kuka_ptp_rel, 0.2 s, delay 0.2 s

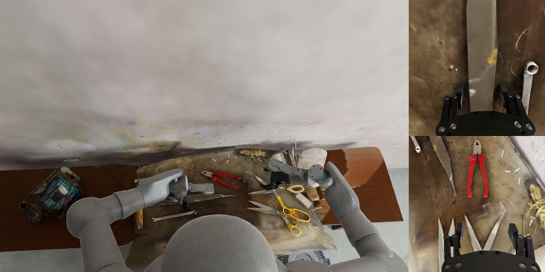R joints 20 61 -42 -84 24 8 52, 403 -256 151, 22 63 -75, 94 -34 0, 68. L joints -57 25 104 -76 -26 48 -33, 359 95 14, 0 -7 -100, -100 -6 1, 53. Camera 61 15 1352, 42 -2 -91, -4 -100 0

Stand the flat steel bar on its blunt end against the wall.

R: GRIP(69.0)
L: PTP_REL {A1 0.05, A2 0.01, A3 -0.09, A4 0.00, A5 0.05, A6 0.01, A7 -0.07}
L: GRIP(53.7)
